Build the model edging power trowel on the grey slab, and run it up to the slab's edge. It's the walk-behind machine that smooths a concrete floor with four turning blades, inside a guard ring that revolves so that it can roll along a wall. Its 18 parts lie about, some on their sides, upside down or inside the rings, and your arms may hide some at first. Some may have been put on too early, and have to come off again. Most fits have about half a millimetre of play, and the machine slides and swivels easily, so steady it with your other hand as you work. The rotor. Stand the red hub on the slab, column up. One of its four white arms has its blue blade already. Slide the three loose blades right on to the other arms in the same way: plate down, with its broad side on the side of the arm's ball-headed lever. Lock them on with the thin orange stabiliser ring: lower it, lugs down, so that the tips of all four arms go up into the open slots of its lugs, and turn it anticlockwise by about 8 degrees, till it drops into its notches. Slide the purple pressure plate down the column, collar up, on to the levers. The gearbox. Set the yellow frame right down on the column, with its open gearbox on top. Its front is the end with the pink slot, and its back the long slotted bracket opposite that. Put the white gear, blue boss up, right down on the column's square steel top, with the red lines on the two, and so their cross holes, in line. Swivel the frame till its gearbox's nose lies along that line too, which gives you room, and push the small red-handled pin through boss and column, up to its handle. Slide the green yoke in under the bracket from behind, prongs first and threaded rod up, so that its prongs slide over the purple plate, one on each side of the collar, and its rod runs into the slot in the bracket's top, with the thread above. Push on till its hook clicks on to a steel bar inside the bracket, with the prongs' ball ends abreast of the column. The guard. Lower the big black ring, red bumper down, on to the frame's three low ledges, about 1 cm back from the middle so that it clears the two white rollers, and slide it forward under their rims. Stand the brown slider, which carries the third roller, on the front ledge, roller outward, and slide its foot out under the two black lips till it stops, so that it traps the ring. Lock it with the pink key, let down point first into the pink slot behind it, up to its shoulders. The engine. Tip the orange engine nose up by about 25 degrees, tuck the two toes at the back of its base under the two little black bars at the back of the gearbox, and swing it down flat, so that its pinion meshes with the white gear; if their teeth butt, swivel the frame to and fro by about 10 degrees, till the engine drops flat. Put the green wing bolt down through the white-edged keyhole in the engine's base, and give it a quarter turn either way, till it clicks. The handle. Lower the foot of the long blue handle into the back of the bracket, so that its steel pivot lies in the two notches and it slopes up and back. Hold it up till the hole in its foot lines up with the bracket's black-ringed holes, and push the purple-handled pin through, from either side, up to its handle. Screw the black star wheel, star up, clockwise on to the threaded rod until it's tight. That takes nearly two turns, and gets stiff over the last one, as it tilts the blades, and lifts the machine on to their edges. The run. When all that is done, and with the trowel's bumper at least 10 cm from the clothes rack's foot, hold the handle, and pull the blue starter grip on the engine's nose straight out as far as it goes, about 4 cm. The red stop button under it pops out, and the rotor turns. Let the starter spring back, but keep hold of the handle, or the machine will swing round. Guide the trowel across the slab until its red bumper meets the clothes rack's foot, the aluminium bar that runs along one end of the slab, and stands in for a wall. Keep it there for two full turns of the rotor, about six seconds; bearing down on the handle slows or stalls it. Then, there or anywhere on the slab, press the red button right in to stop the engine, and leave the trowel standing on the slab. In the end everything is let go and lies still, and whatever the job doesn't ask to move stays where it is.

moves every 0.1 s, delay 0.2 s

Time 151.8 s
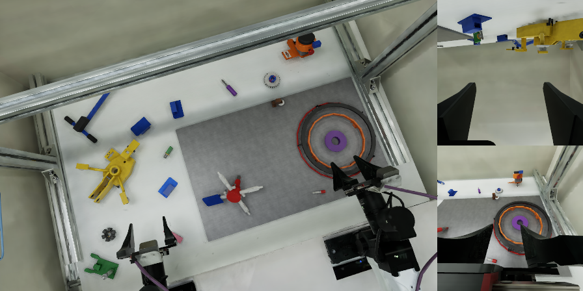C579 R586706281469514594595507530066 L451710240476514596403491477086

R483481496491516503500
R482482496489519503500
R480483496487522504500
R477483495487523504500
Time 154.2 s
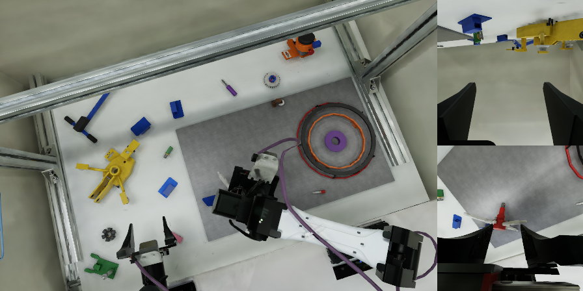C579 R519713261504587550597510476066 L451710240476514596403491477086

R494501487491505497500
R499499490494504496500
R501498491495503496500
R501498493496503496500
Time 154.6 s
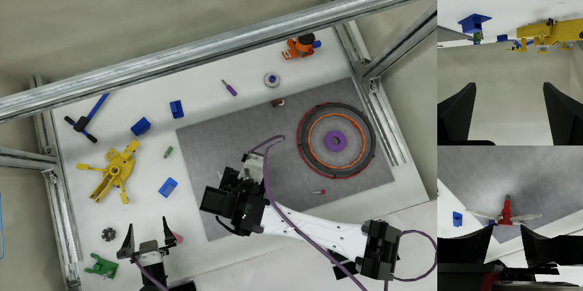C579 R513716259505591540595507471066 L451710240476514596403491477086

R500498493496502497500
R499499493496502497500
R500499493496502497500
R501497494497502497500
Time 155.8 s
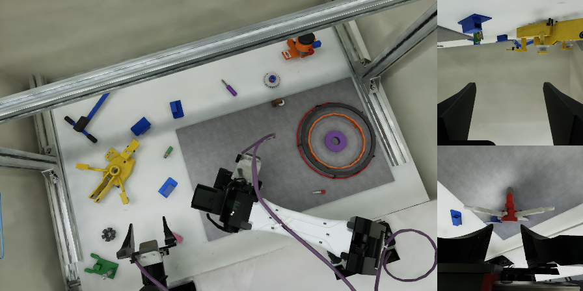C579 R510717256508594533594503467066 L451710240476514596403491477086

R502499501
hold
hold
R499499502
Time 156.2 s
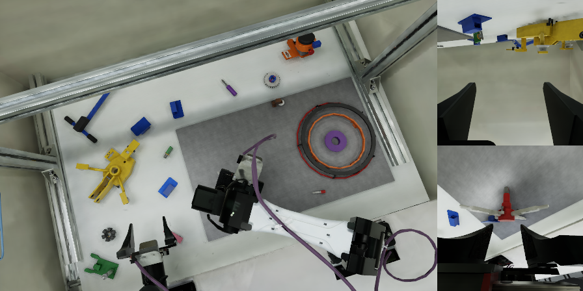C579 R511717255510594532594501466066 L451710240476514596403491477086

hold
R499500501
R499500501
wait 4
R499503502
R499507504
R500510505
R502513506
R504516505
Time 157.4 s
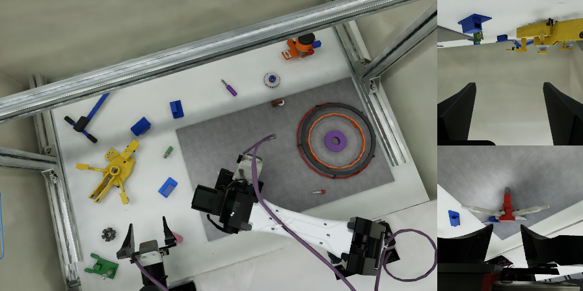C579 R511717256509594533594502466066 L451710240476514596403491477086

R505516505
R505513506
R505513506
R506515507
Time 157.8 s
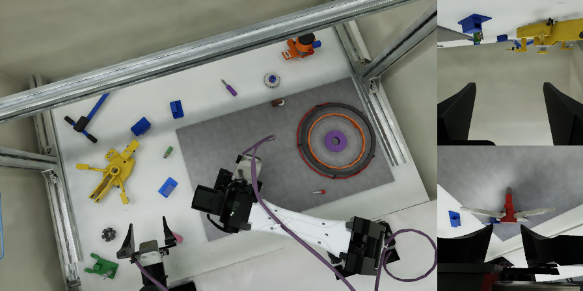C579 R510719256508594533594504466066 L451710240476514596403491477086

R507514507
R508512506
R507510505
R507510504
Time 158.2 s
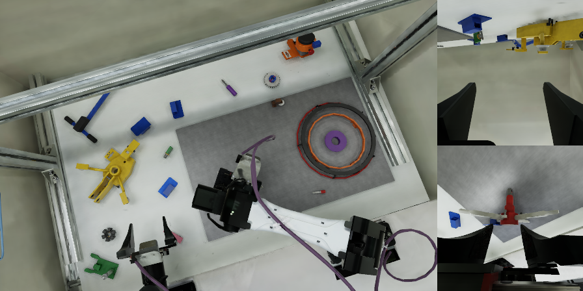C579 R510720257507594534594505467066 L451710240476514596403491477086

R507510504500500497500
R508510504499500497500
R507509504
R504505503
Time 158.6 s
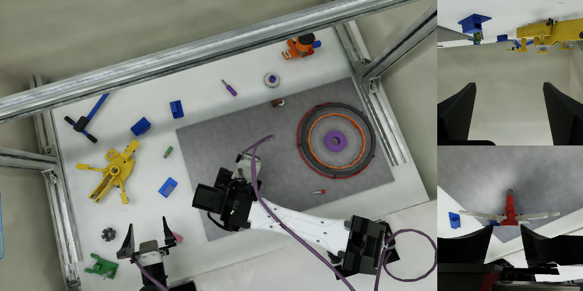C579 R510721257508594534594504467066 L451710240476514596403491477086

R501502501
hold
R500500498
hold
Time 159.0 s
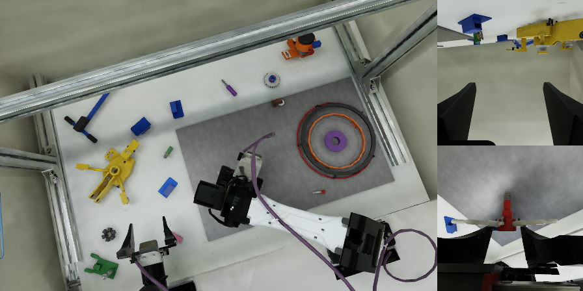C579 R511723258510594533594502466066 L451710240476514596403491477086

hold
R499499498
R499498499
R499499499
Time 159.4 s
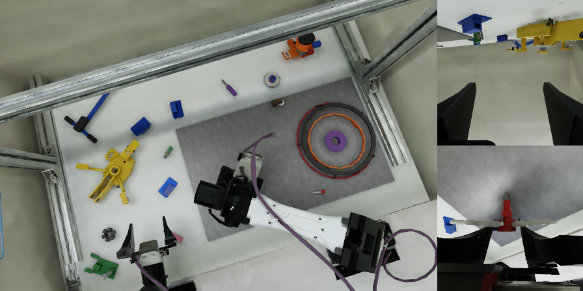C579 R512723258510594533594502466066 L451710240476514596403491477086

R499499499
R499498499
R499499499
R499499499
R499498499
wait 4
R500499499500500500460
R500499500500500500460
R500499500500500500460
R500499500500500500460
R500499500500500500460
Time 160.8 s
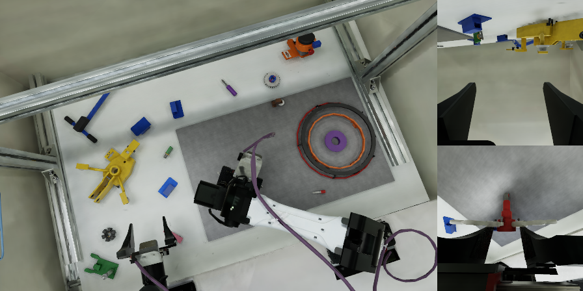C579 R512723258510594533594502466063 L451710240476514596403491477086

hold
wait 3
R500499500500500500514
hold
hold
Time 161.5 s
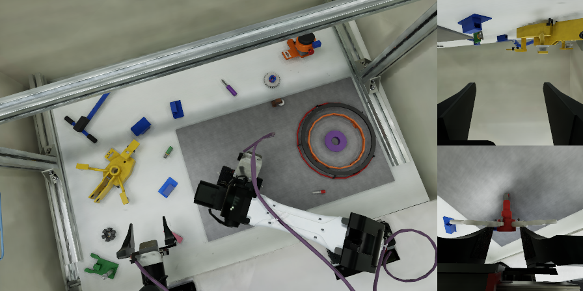C579 R512723258510594533594502466063 L451710240476514596403491477086

R499499500500500500492
R499499500500500500490
R500500500500500500492
hold
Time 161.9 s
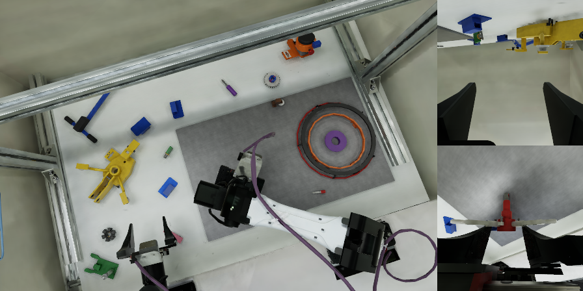C579 R512723258510594533594502466070 L451710240476514596403491477086

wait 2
R500494496
R499486493
R498474489500499500500
R497466486
R499469486
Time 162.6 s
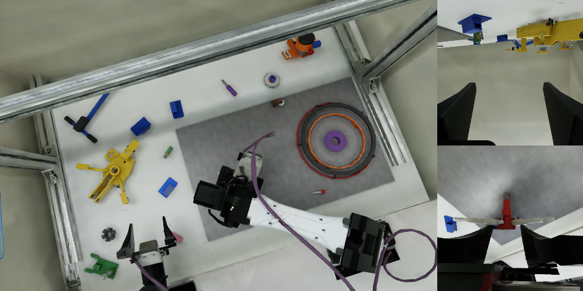C579 R511721258510594533594501467066 L451710240476514596403491477086

R502474489
R505483493
R505490497
R503494498
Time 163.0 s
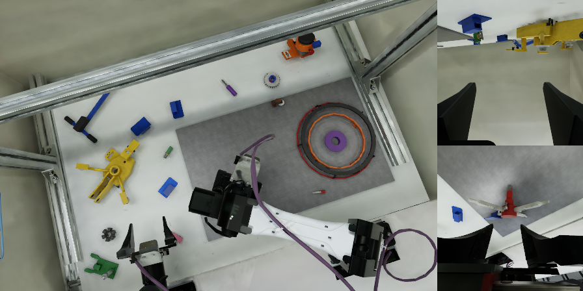C579 R509713255509594533595502469066 L451710240476514596403491477086

R501494498
R500494498
R499495499
R499495499
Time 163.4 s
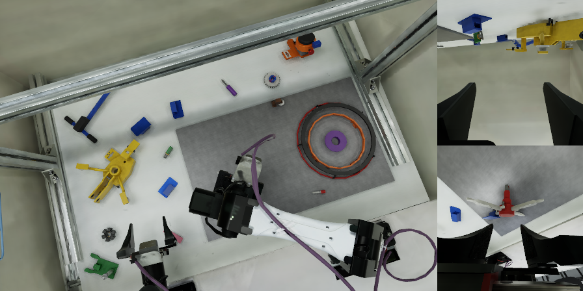C579 R511712254511594533595500468066 L451710240476514596403491477086

R499495499
R499495499
R499496500
R499496500
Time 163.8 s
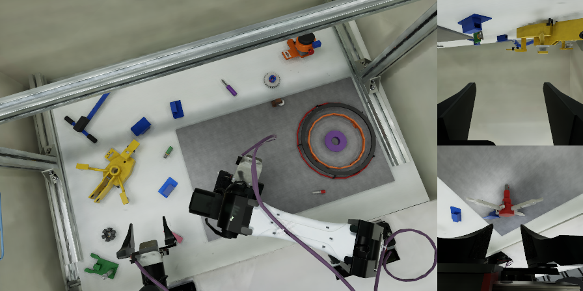C579 R511712254511594533594500467066 L451710240476514596403491477086

R500497500
R500497500
R500498500
hold
hold
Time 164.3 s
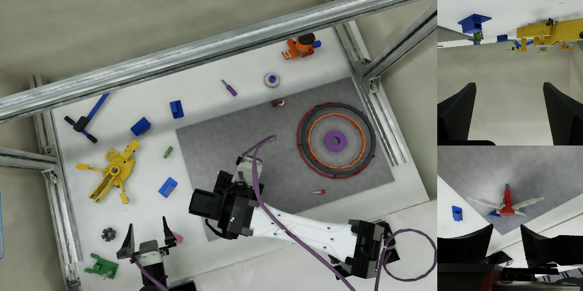C579 R510711254510594533594501467066 L451710240476514596403491477086

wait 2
R501505501
R501509503
R501516505
R502522506
R501524507
R500522507
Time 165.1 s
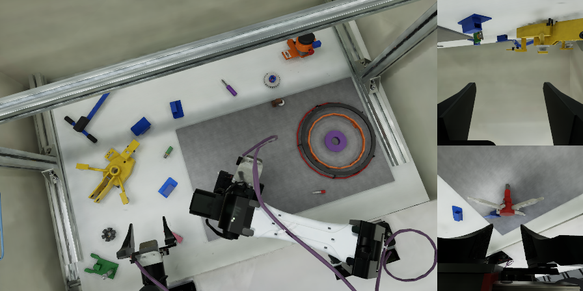C579 R511712254510594533594501467066 L451710240476514596403491477086

R499518509
R500517509
R501516510
R501515509
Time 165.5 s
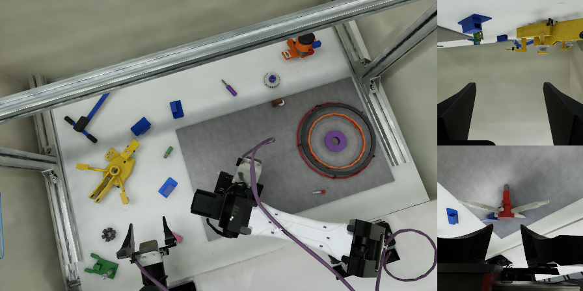C579 R511717254510594533594501467066 L451710240476514596403491477086

R502515509
R502515508
R503514508
R503512507
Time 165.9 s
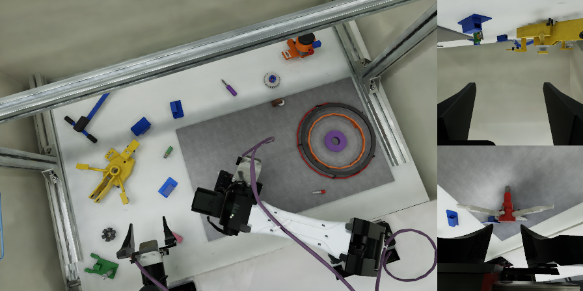C579 R510719255509594533594502467066 L451710240476514596403491477086

R503510506
R503510506
R504509506
R504509505
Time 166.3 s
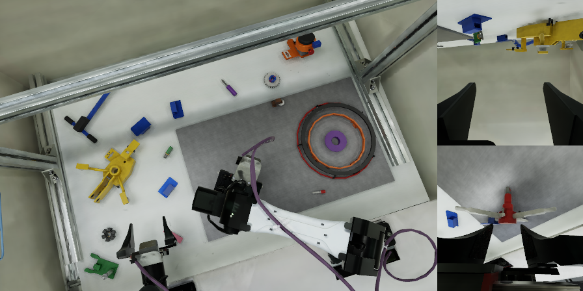C579 R510720255509594534594503467066 L451710240476514596403491477086

R504508505
R502506503
R500504501
R500503500
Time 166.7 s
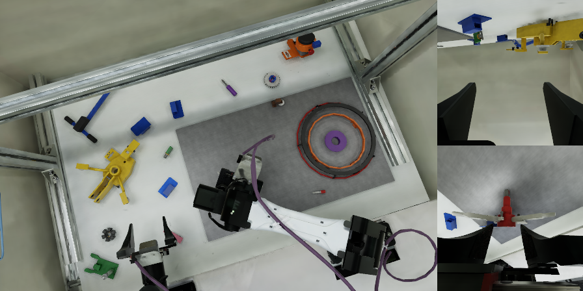C579 R511722257509594533594502467066 L451710240476514596403491477086

R500502499
R501502499
R501502499
R501502499
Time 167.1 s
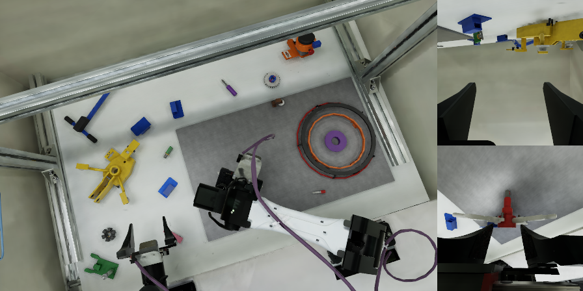C579 R511722257509594534595503468066 L451710240476514596403491477086

R501502499
R501502499
R501502499
R501502499
R501502499
R501502499
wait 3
R500501500499500499460
R500501500499500499460
R500501500500500499460
R500500500500500499460
R500500500500500499460
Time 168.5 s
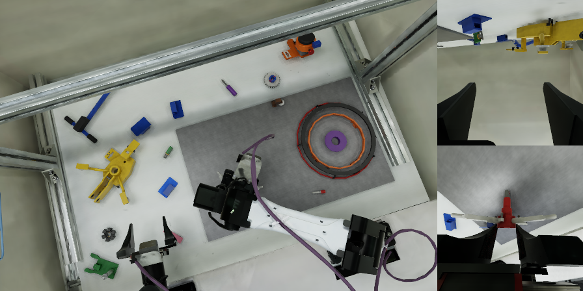C579 R511722257509594533595502468043 L451710240476514596403491477086

R500500500500500499460
hold
hold
hold
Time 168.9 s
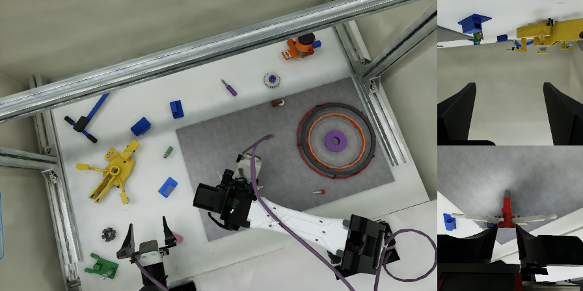C579 R511722257510594533595502468043 L451710240476514596403491477086

hold
R500495500 L503492501497500497472
R500490500 L506485503495501493472
R500485499500499500490 L511472505491501488479
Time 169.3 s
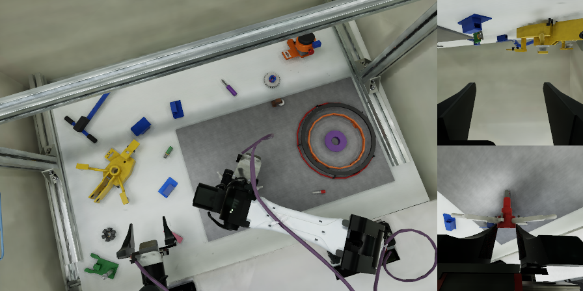C579 R511722257510594533595501468043 L451710240476515596403491477083

R501481499501498501490 L516459507491501483500
R500479499503494504490 L519455508490501479500
R497477500506490508490 L522459508488502476500
R495473502510484512490 L524467506485502475500
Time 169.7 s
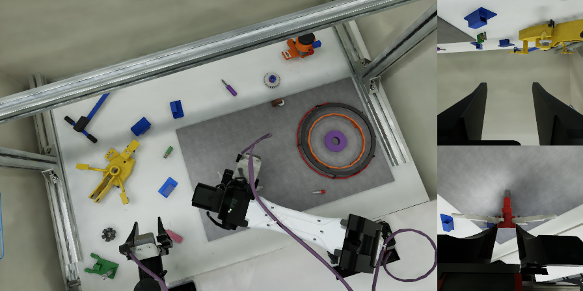C579 R512721257513594532595498468043 L452703241477527593403497477058

R495469503513480516490 L525472504483503474500
R493465504516476518490 L524476502482502474500
R488461508518475521490 L524477500482502474500
R484459511519475523490 L526479499482503474500
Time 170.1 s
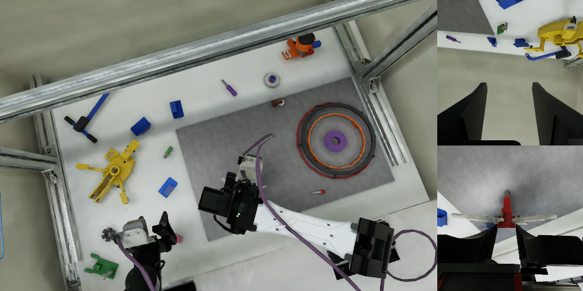C579 R515721255507593536598501479043 L459691245486543589404515478058

R483460513520475523490 L527479498482503474500
R482459513520475524490 L527480498482503474500
R481459513521475524490 L527481497482503473500
R480457513521475525490 L527482496482504473500
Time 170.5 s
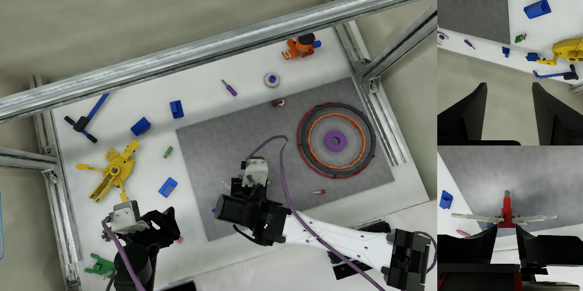C579 R518717255488589544599512503043 L465683248498560580409532475058

R479455513521475525490 L528482495482504473500
R478454512520475526490 L529482496482504473500
R477452511519475527490 L530483496482504473500
R477451510518475527490 L529485495482504473500
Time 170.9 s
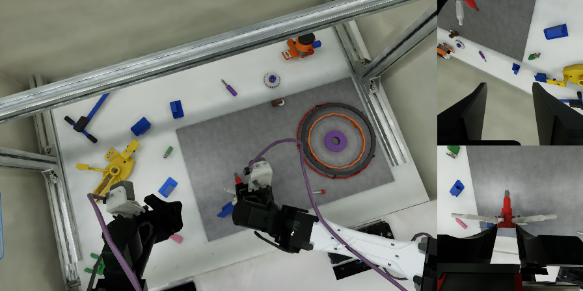C579 R519714256468581549594520528043 L471678250514571569417547469058

R477450509519474528490 L529485495482504473500
R477448507519473528490 L529485495482503473500
R478447506519473529490 L529485496482503473500
R478444506519473529490 L528487496482503473500
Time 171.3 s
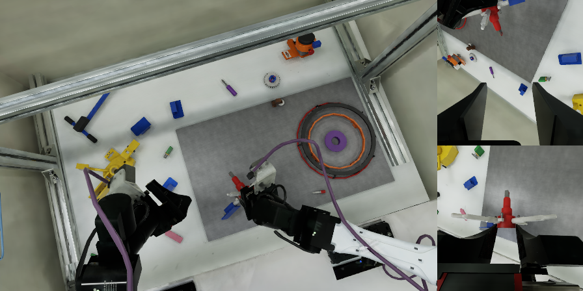C579 R520711257449572547582526550043 L477676253532577555429558461058

R478442505520472530490 L528487496482503473500
R478441503520472530490 L528488496483503473500
R480440502521471530490 L528488496483503472500
R481439500522471530490 L528489497483503472500
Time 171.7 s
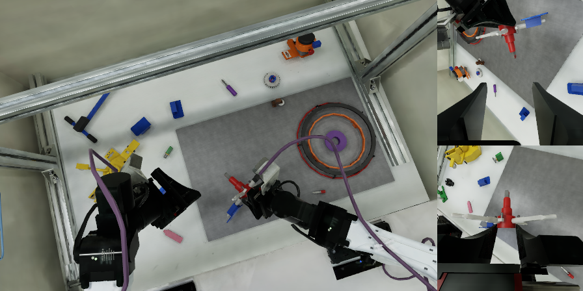C579 R520708258431561539566530569043 L484675254550576541442564450058

R482438499523471530490 L528489498483503472500
R484437498523470530490 L528490499483503471500
R485436497523470531490 L528490499483503471500
R487437497523471530490 L527493499484503472500
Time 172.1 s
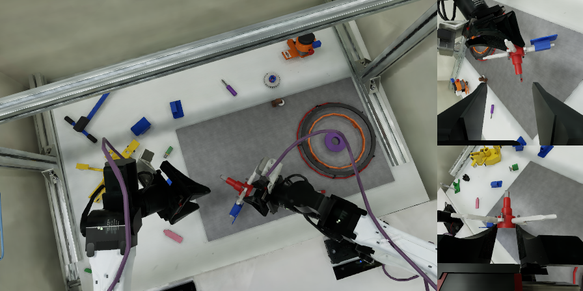C579 R519705259417549528546531583043 L490676256566570528455566440058

R489440495523473529490 L524496499485503475500
R490443493522475526490 L521497498487503478500
R491450493519481523490 L516493497492503483500
R493455493518482521490 L514492495494503485500
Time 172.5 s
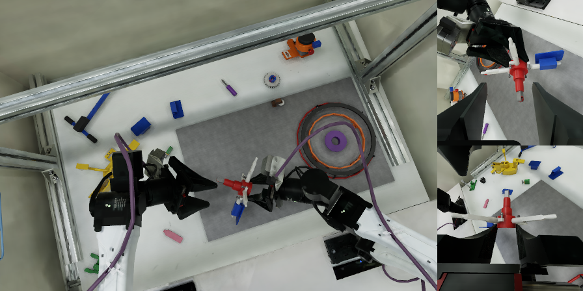C579 R518699260407534513524528593043 L496678258579558518469564430058

R494459494517483520490 L513493495494503486500
R496461496518483519490 L513496495493503486500
R497462497517484518490 L513498496492503487500
R498461496518483519490 L510496495494502489500
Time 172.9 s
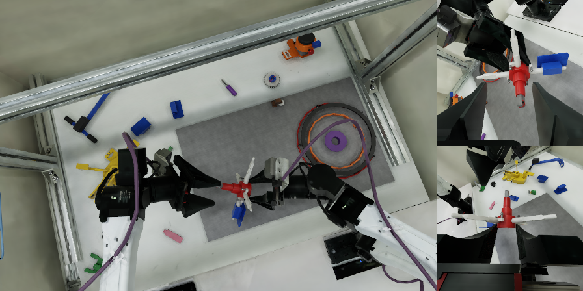C579 R517694259403525503509524597043 L498679258584552515474563427058

R498460495519482520490 L508493495496502491500
R497461496517485518490 L507491494497502493500
R497463495516489516490 L506491493498502493500
R497464495514492515490 L506491493498502494500
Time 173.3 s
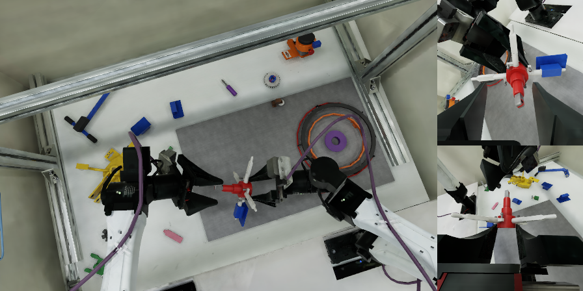C579 R518693260402519493497520598043 L500680259587548513477561424058

R497465497514494514490 L506491493498502494500
R498466498513495513490 L505492493498502495500
R498468498513495513490 L503494494498501496500
R498469499512496512490 L501496495498500497500
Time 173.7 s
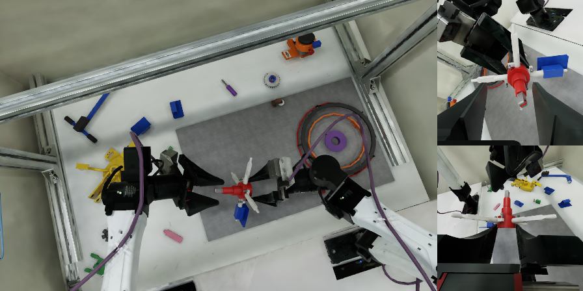C579 R517692259402516489492517598043 L500679258588546512478562424058

R498472500510498511490 L500498497
R499476501508499509490 L500498498
R499483502506500506490 L500497499
R499491502503501503490 L499498499
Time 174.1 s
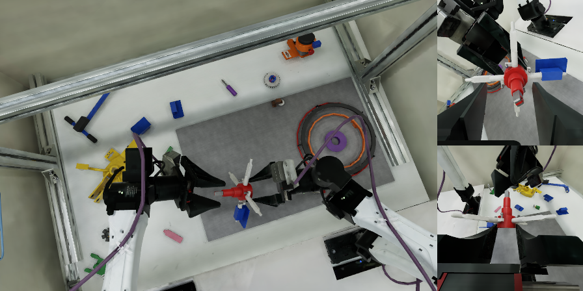C579 R517687258402511486487510599043 L501678257590543510480561423058

R499498502 L499498499
R499500502 L499498499
R499501502
R499501502
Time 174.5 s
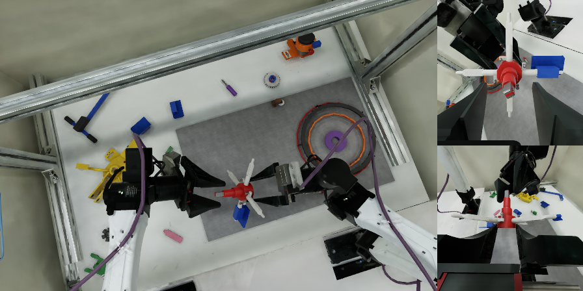C579 R517684258401507486486505599043 L501678257590543510480560423058

hold
hold
hold
hold
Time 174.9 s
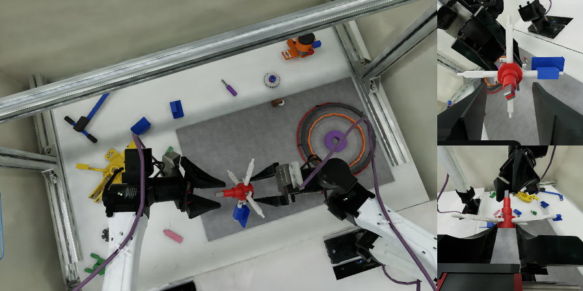C579 R517684258401507486486505599043 L501678257590543510480561423058

hold
hold
hold
hold
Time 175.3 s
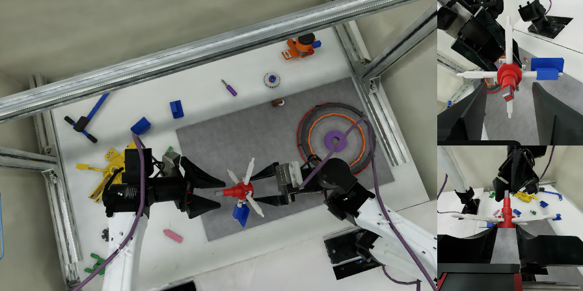C579 R517684259401507487487505599043 L501678257590543510480561423058

hold
hold
hold
L504502501
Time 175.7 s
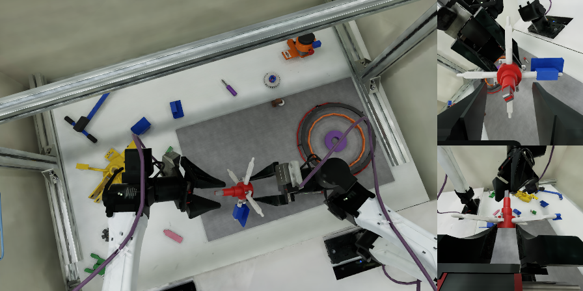C579 R517684259401507487487506599043 L501678257590543510480561423058

L508504502500501501500
L513506503
L517506504
L514507505
L511506506
L509504507
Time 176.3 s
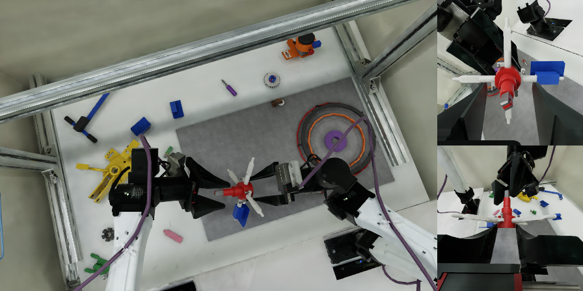C579 R517684259401507487487506599043 L505679256590542508479560423058

L510505506
L510504505
L509504505
L509503505
